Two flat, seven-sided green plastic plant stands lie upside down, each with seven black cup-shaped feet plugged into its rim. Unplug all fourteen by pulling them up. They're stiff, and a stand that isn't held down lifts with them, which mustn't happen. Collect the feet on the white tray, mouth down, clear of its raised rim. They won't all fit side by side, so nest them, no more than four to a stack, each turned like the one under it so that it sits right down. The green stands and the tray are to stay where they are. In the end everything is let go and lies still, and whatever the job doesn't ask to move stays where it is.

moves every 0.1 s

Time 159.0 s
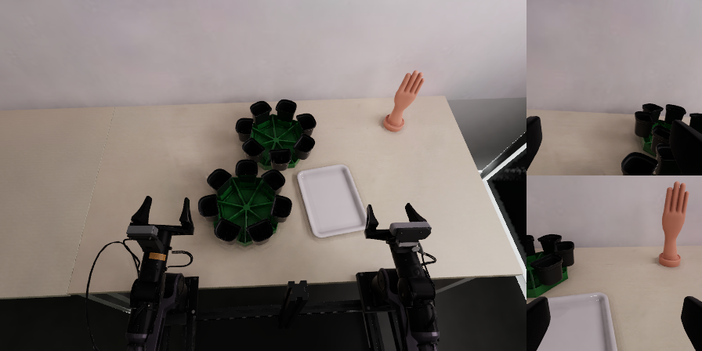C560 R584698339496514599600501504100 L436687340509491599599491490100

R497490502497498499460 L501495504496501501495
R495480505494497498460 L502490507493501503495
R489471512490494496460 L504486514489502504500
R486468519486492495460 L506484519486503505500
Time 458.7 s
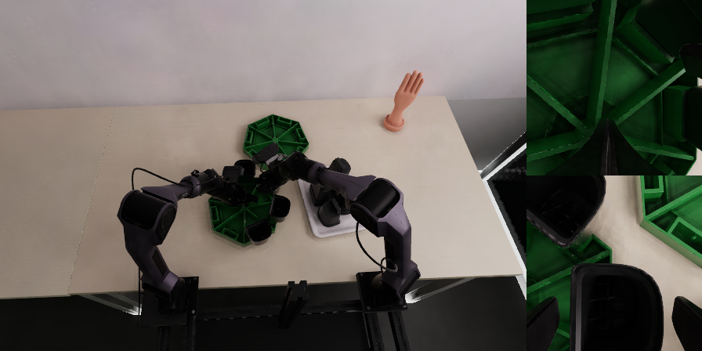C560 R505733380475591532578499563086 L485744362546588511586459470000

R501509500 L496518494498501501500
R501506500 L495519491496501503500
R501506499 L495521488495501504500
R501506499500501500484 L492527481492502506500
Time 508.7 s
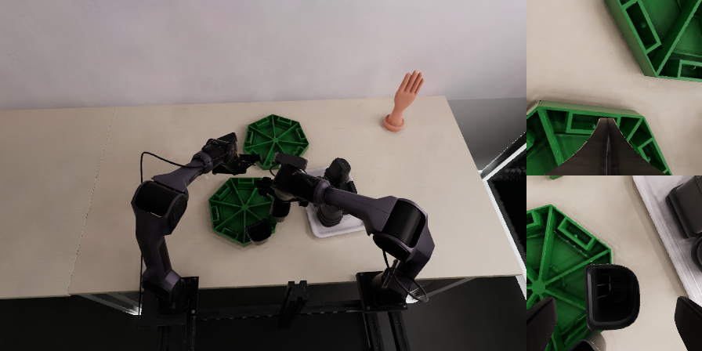C560 R515715355503595530597505475089 L482733387524593528594471518000

R491524497497497497500 L502489462490478492500
R494517498498498498500 L504490469492485494500
R496513497 L510489467493488494500
R497511497499499498500 L512488465493489494500
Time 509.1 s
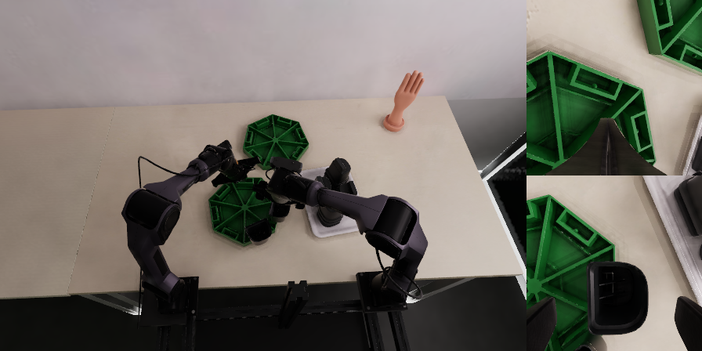C560 R513718355504596529597503476089 L483730378526593526587466537000

R498511497498499498500 L513487462493488493500
R500512498498499497500 L510489468494491495500
R500510498 L505492472493491496500
R500509498 L501495475493490497500
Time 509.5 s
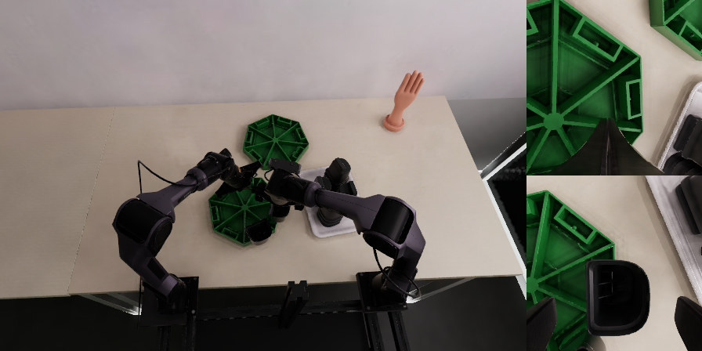C560 R513720354505596528597502477089 L486726370529593525580463547000

R500508498 L499496476493490497500
R500508498 L499497479494492497500
R501508499 L499497482495494498500
R501508499 L499498486496496499500
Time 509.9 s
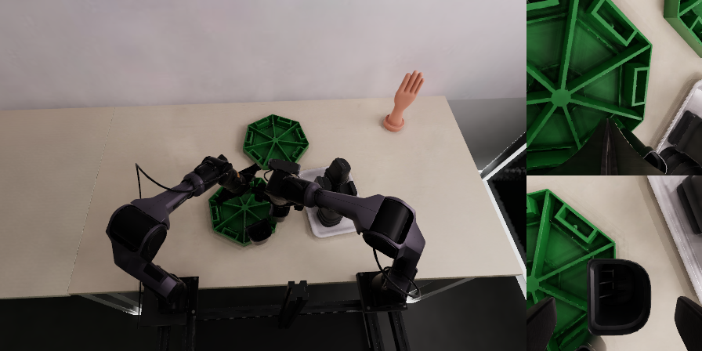C560 R512720354505596528597502477089 L486725364530593523573462557000

R501508498 L497499488496495499500
R501509498 L495500488495494500500
R502508498 L493501488495493500500
R502506499 L492501489494493500500
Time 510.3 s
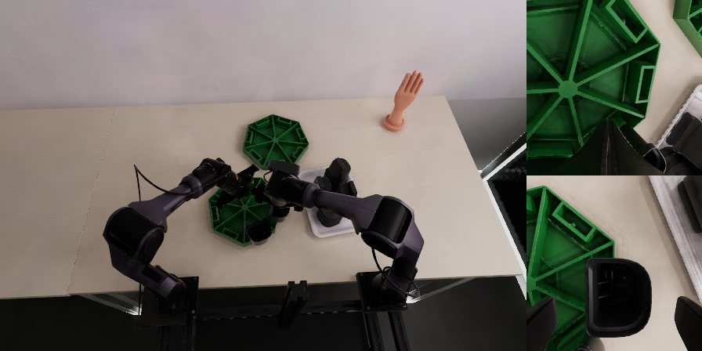C560 R512722354505596528597501478089 L485725362529593522569463563000

R501504499 L493501491496496500500
R501503499 L495501493497498501500
R501503499 L496500495
R501503499 L497500496
